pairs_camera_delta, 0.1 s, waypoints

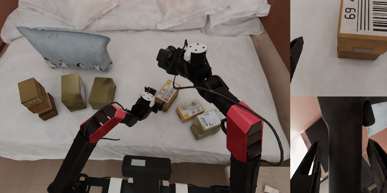R 91 -173 675, -44 -58 68, -39 81 43, 44. L 57 12 899, 45 -37 81, 85 44 -27, 96. Camera 919, -2 -52 -85

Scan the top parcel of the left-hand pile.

R: position x=+0 y=+1 z=+0 rotation rx=+0.3 ry=+0.2 rz=-0.8 grip=-44 | L: position x=-39 y=-2 z=-7 rotation rx=+1.1 ry=-1.8 rz=-2.9 grip=+5
